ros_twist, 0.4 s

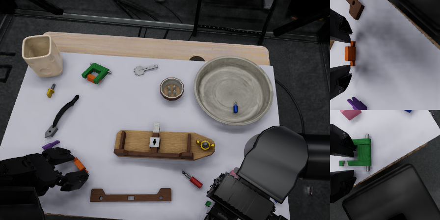R 212 -105 41, -1 0 -100, -87 50 1, 27. L 295 269 44, 37 -35 -86, 68 73 0, 47. Camera 155 21 759, 41 3 -91, 7 -100 0

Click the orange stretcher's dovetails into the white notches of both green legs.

right_twist: {linear: {x: 0.000, y: 0.000, z: 0.000}, angular: {x: 0.00, y: 0.00, z: 0.00}}
right_gripper: {position: 0.027}
left_twist: {linear: {x: 0.001, y: 0.000, z: 0.000}, angular: {x: 0.00, y: 0.00, z: 0.00}}
left_gripper: {position: 0.004}
